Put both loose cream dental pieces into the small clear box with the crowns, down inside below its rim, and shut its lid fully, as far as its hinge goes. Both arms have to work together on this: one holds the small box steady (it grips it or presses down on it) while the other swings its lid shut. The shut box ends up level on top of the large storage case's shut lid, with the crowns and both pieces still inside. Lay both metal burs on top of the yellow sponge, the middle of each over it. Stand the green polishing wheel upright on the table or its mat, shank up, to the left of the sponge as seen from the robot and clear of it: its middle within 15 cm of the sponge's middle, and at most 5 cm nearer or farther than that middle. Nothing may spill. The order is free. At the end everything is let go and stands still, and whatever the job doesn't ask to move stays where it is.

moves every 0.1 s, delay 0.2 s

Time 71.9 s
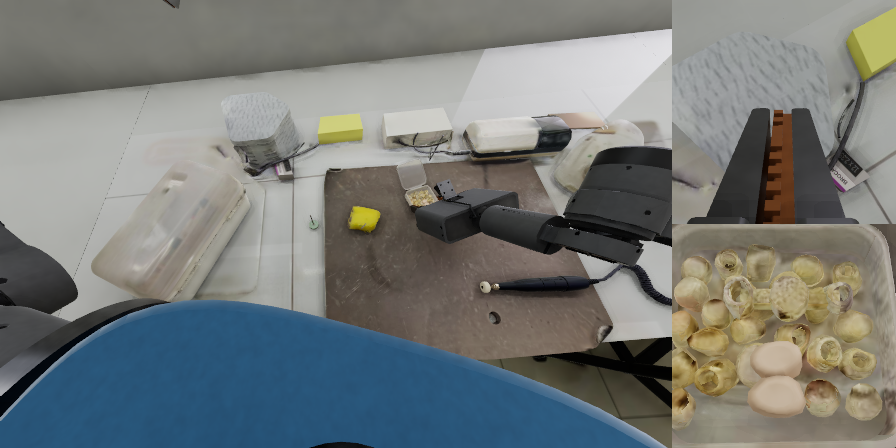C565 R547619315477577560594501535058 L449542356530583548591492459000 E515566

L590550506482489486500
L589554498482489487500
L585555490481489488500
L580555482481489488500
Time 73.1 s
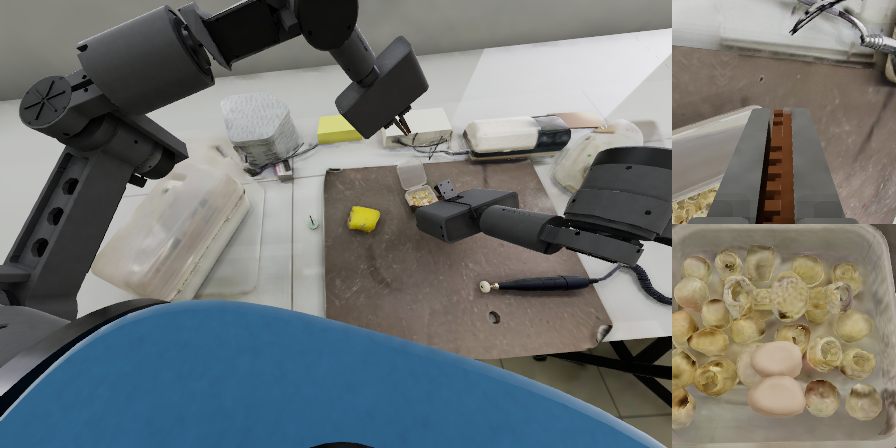C566 R547619315477577560594501535058 L536596346557582510577443527000 E515566

hold
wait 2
L501513501
L502542501
L502560498
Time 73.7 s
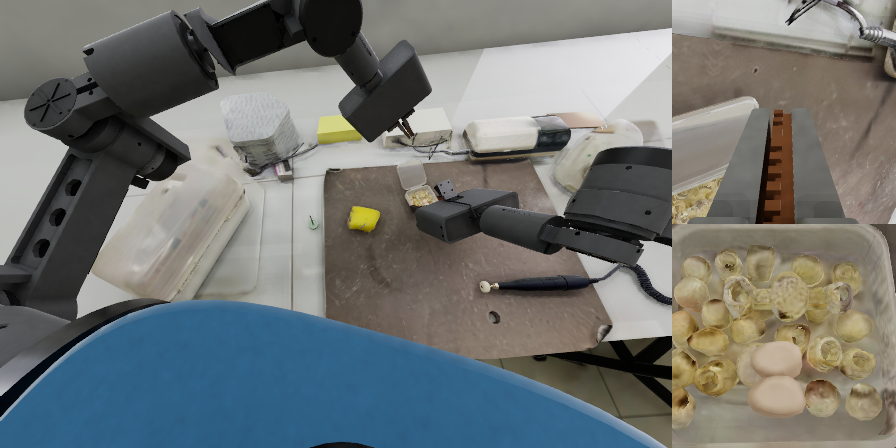C566 R547619315477577560594501535058 L537596345558581509577443529000 E515566

L501548495
L500521497
L500504499
hold
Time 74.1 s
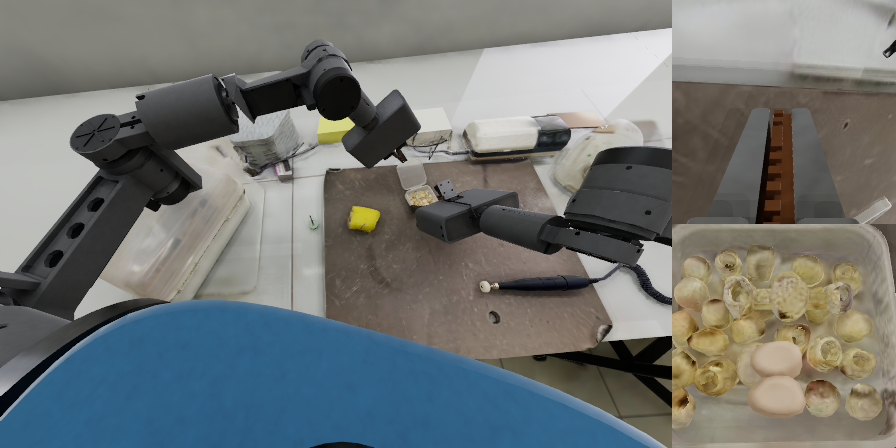C566 R547619315477577560594501535058 L538616344558581509577443529000 E515566

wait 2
L502501495
L504500490
L504492489
L504485491
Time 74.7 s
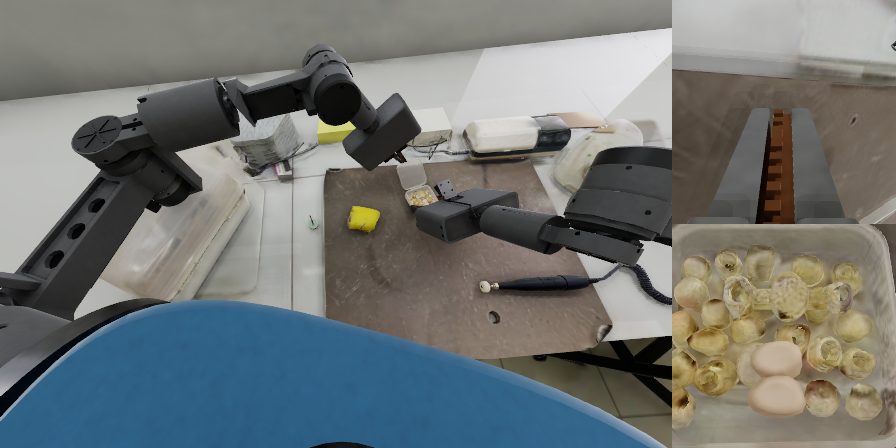C566 R547619315477577560594501535058 L538617342558581509576443529000 E515566

L505484488498502500500
L505485486497503499500
L505489487497502499500
L505493488497502499500
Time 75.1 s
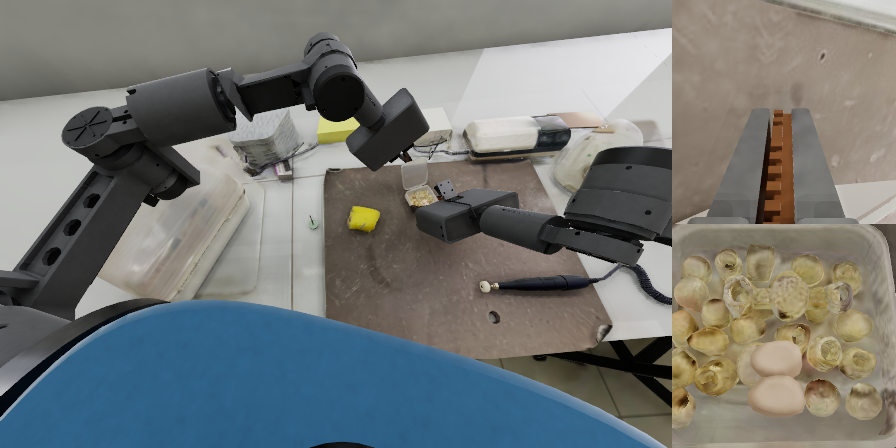C566 R547619315477577560594501535058 L540611338558581507577443529000 E515566

L505494488497503499500
L505496488497503499500
L505497487496502498500
L505498487496502498500
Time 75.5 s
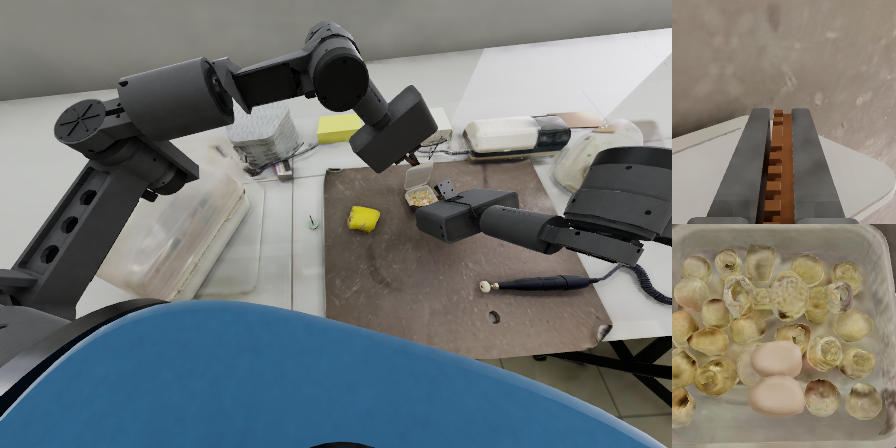C566 R547619315477577560594501535058 L542608333559580502577443529000 E515566

L503499493
L503501494498502500500
L504503490497503499500
L504503490496502499500
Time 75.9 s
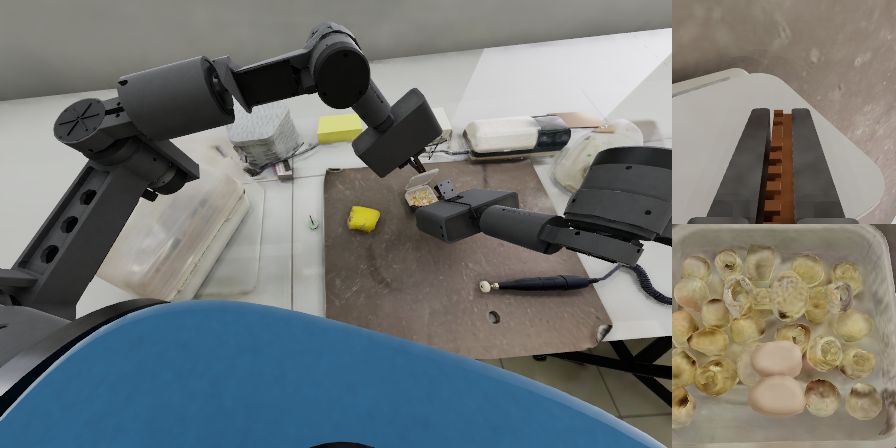C566 R547619315477577560594501535058 L544607328561579496576443529000 E515566

L503503491497502499500
L502502495
L501503497498501499500
L502505495
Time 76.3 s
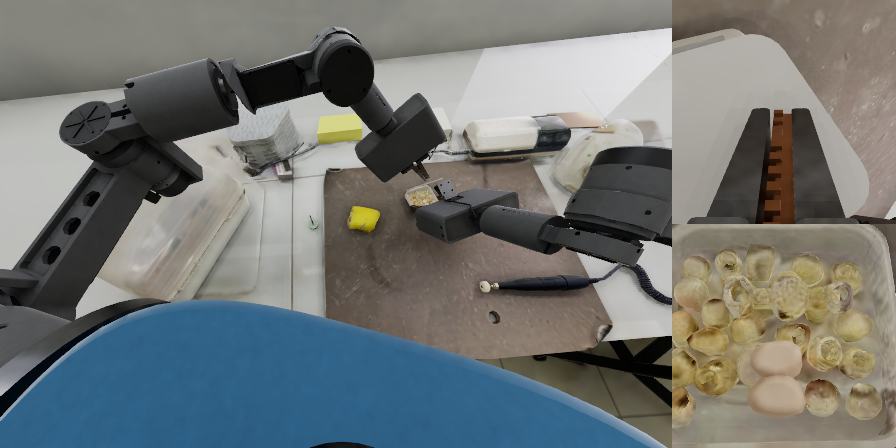C566 R547619315477577560594501535058 L546608325562578491577443529000 E515566

L502505495498501500500
L502504495498502500500
L502504495
L501504496499501499500
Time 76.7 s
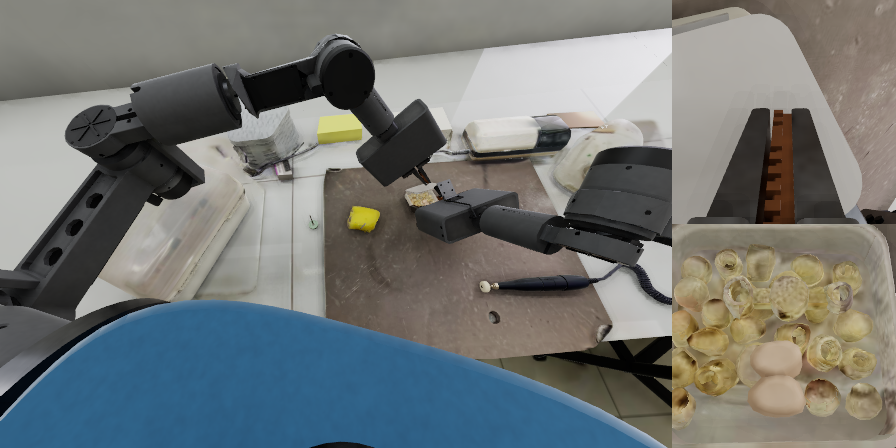C566 R547619315477577560594501535058 L546609323563577488576443529000 E515566

L501503497
L501502498499501500500
L501502498
L501503498
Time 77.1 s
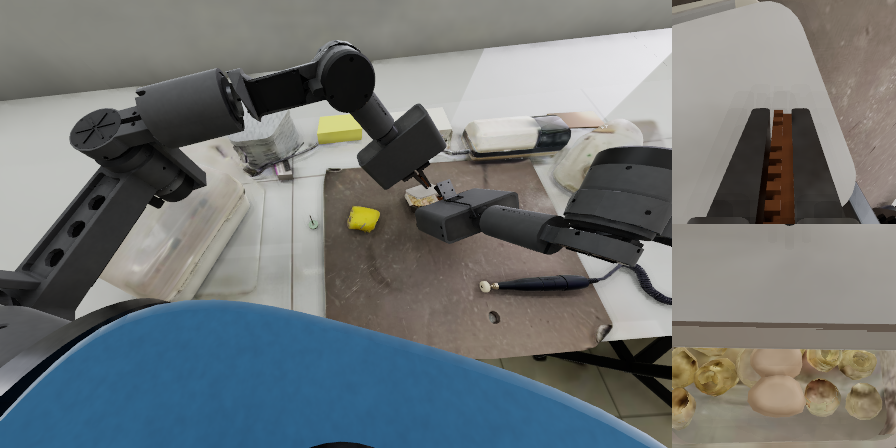C566 R547619315477577560594501535058 L547611321563576486576442529000 E515566

L500503498
L500503498
L501503499
L501502499
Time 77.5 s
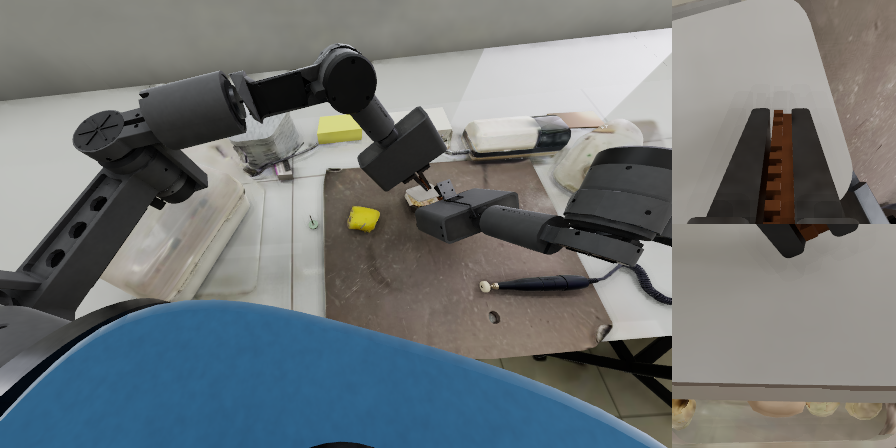C566 R547619315477577560594501535058 L547612321563576485577443529000 E515566

L500502499
L500503499
L501502499
L501502499
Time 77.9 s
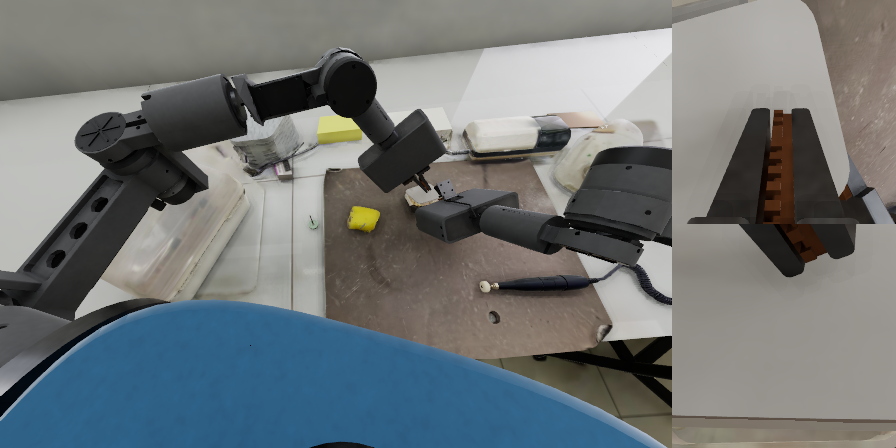C566 R547619315477577560594501535058 L547613320563576485577443529000 E515566

L500503499499500500500
L500503499
L501502498
L501502498
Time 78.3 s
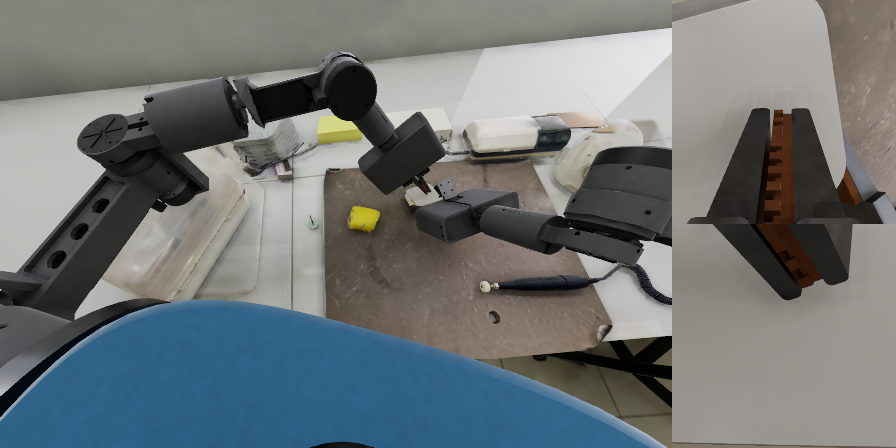C566 R547619315477577560594501535058 L547614320563576484577443529000 E515566

hold
hold
hold
hold
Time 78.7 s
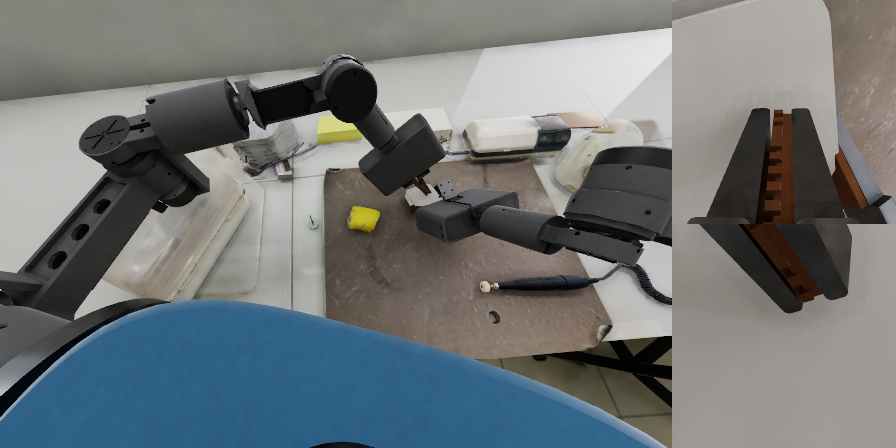C566 R547619315477577560594501535058 L548614320563576484577443529000 E515566

hold
L500501500
L500502500
L500502500
L500502500
L500502500
L500502500
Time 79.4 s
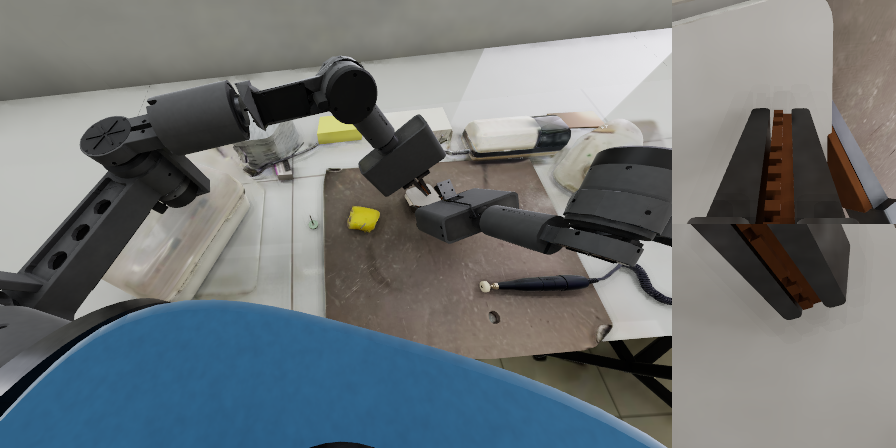C566 R547619315477577560594501535058 L548615319563576484577443529000 E515566

L500502500
hold
L500502500
L500502500
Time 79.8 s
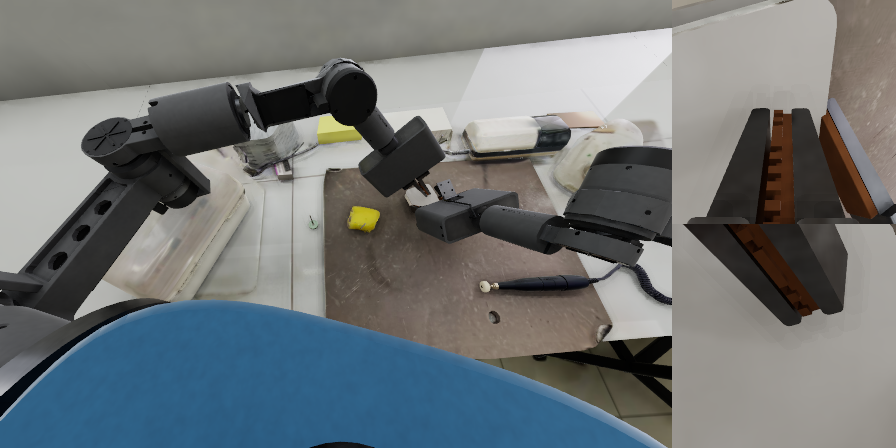C566 R547619315477577560594501535058 L548615319563576484577443529000 E515566

L500500500
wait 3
L499496502
L499491503
L498484506
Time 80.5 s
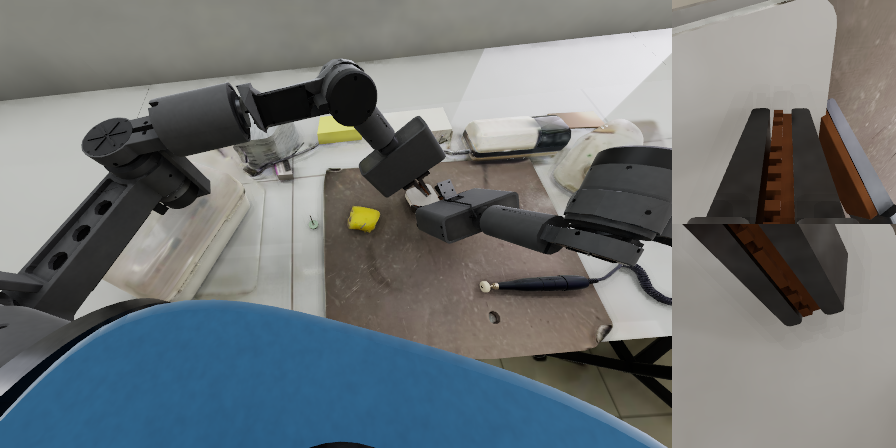C566 R547619315477577560594501535058 L548615319563576484577443529000 E515566

L497478508
L497475509
L497474509
L497479507
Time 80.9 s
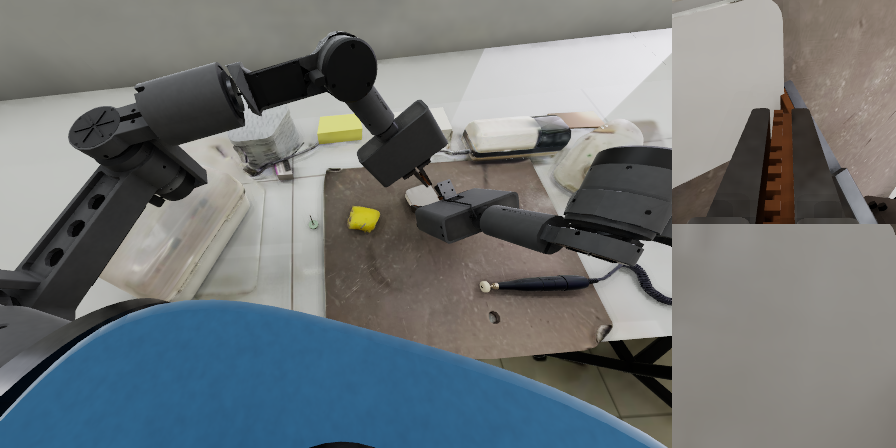C566 R547619315477577560594501535058 L547608322563576484577443529000 E515566

L498485505
L499492503
L500498501
hold
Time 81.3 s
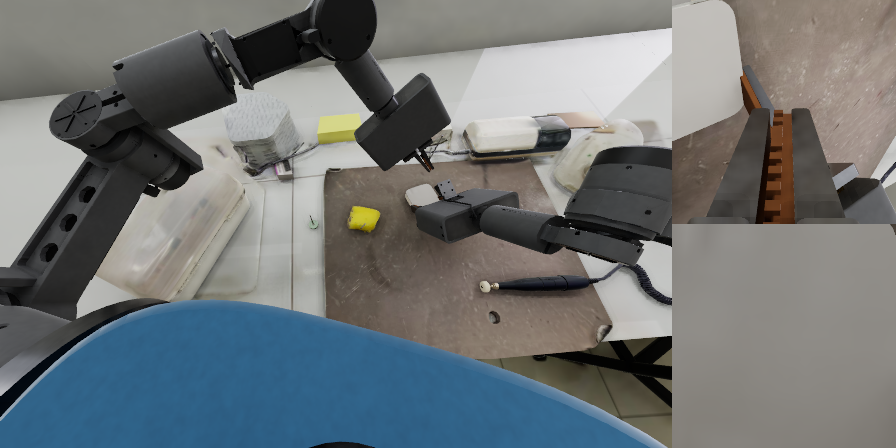C566 R547619315477577560594501535058 L545600325563576484577443529000 E515566

hold
L495499501500500501500
L481495503500499504500
L461490508500498509500
L441485511501497513500
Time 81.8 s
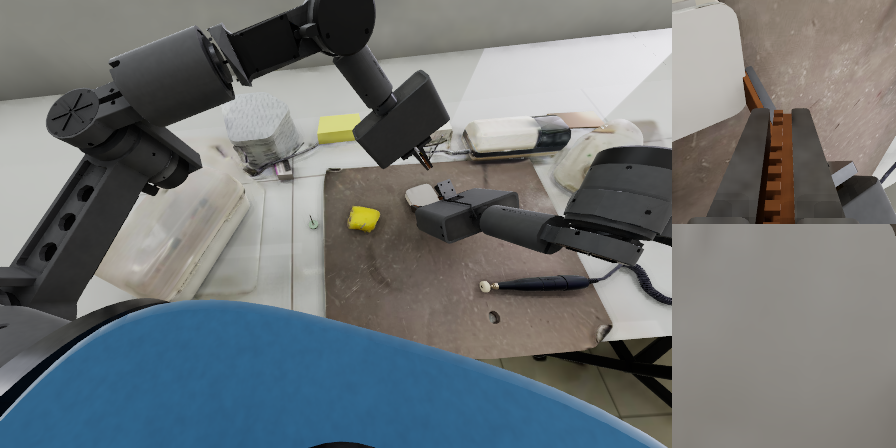C566 R547619315477577560594501535058 L543599326561577484578444530000 E515566

L425480512502495515500
L411476512503493518500
L399473510504491520500
L391471506506489521500
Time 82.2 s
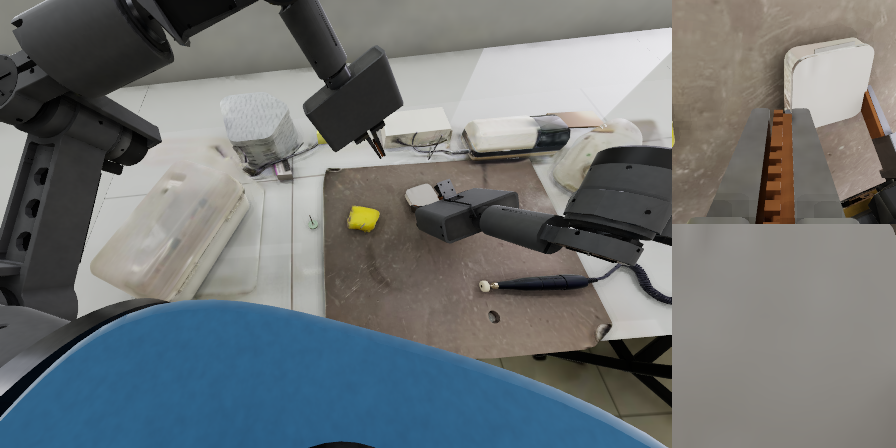C566 R547619315477577560594501535058 L520593329548587488585458533000 E515566

L386471501507486521500
L388472496508484520500
L394474492508484518500
L404477488508484516500
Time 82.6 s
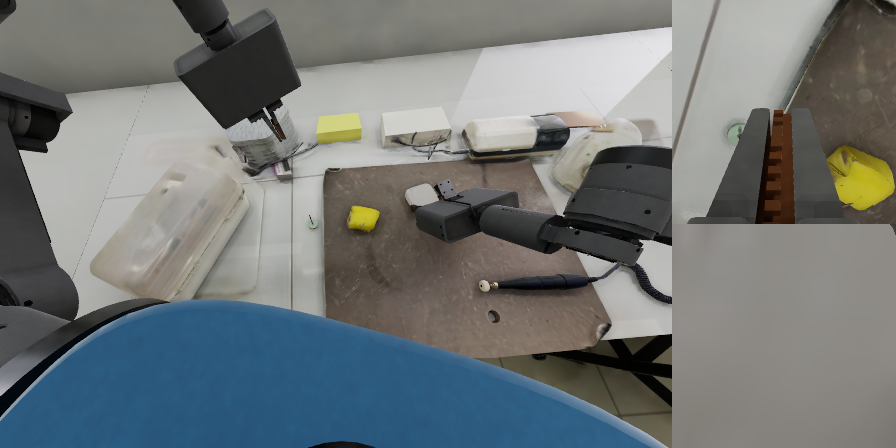C566 R547619315477577560594501535058 L467580330514599502587486548000 E515566

L416482485508485514500
L433487486507487511500
L452491489506490507500
L473495493504494504500
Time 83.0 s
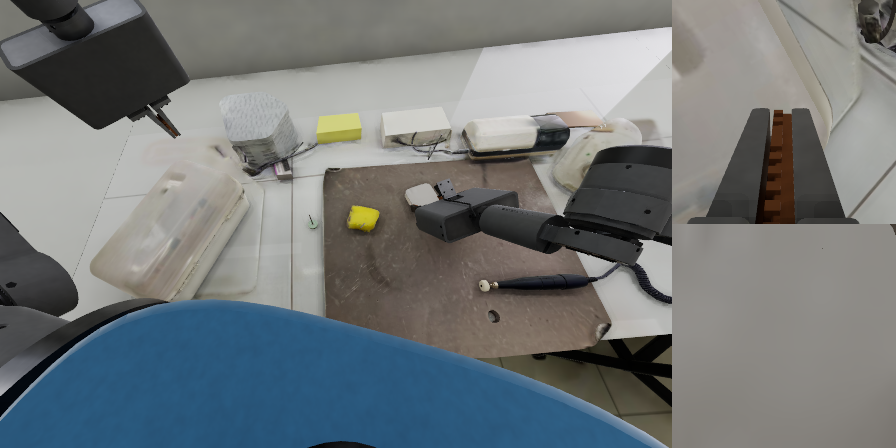C566 R547619315477577560594501535058 L431571325490599513576499565000 E515566

L490498497501498502500
L498500500
hold
hold
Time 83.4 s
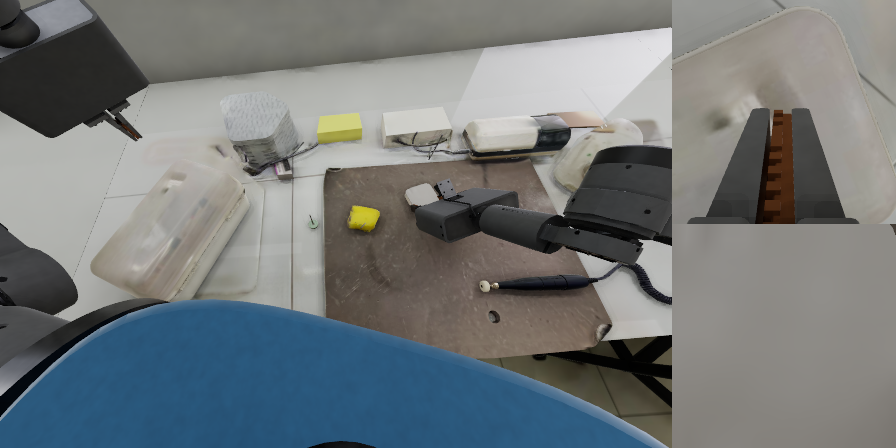C566 R547619315477577560594501535058 L417569321481597518570500572000 E515566

hold
R500495500
R500489500
R500478500
R500470500
R500463501
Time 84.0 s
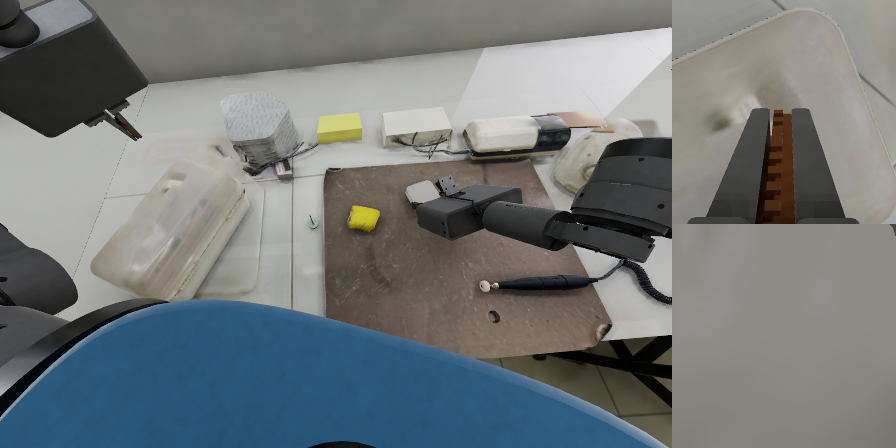C566 R547615316477576560594501535058 L417569321481597518569500572000 E515566

R500459501
R500460501
R500462501
R500470501
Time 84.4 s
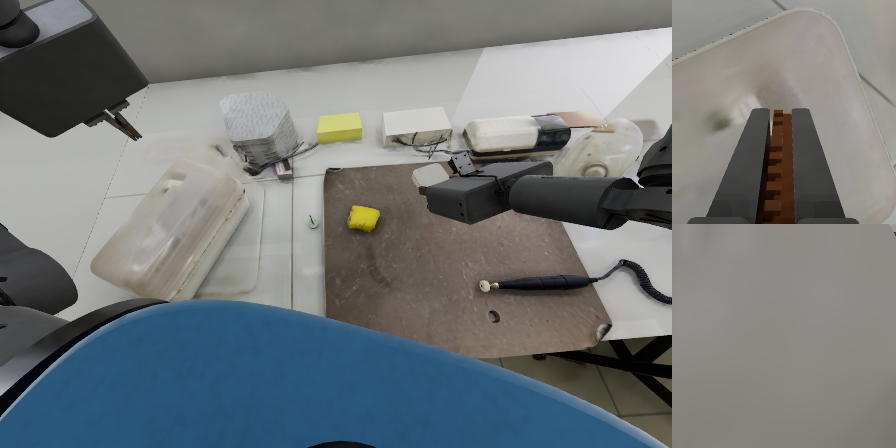C566 R547599315476576560593501536058 L417569321481597518569500572000 E515566

R500479500
R500490500
R500498500
hold
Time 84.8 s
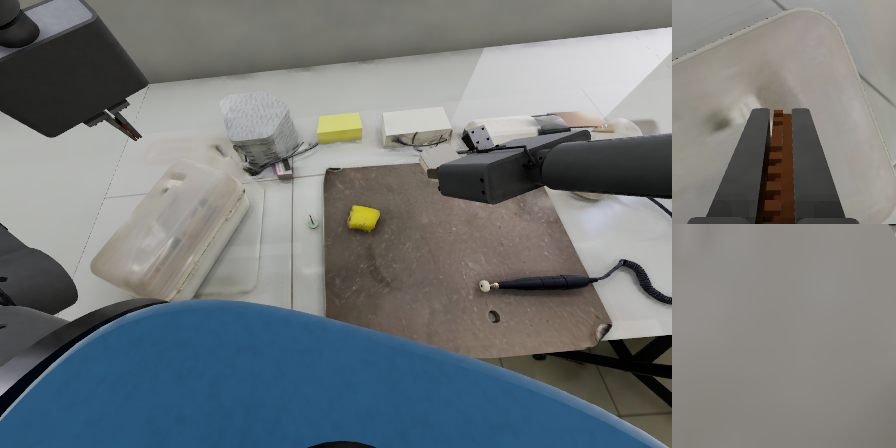C566 R547588316476576560594501535058 L417569321481597518569500572000 E514566

hold
R495500501499498500500
R482500503499494499500
R466500505498490499500
R450500506498485499500
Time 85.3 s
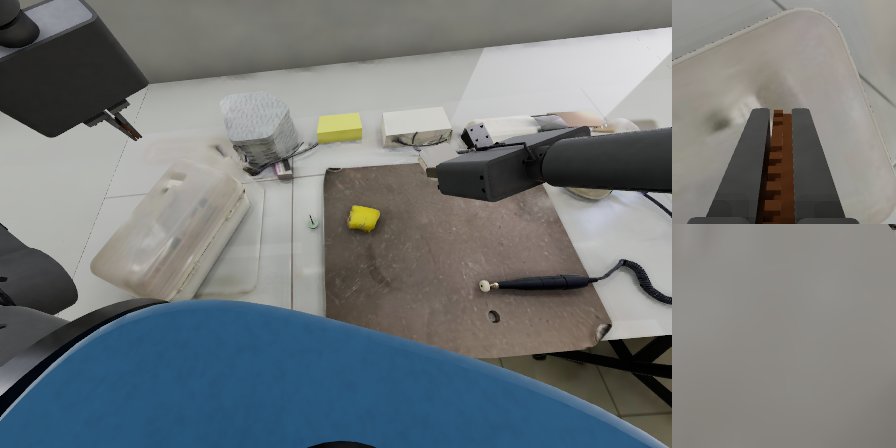C566 R545587316475577559593500538058 L417569321481597518569500572000 E514566

R438500504498482499500
R430500501498481500500
R425500497499481501500
R425500493500481501500
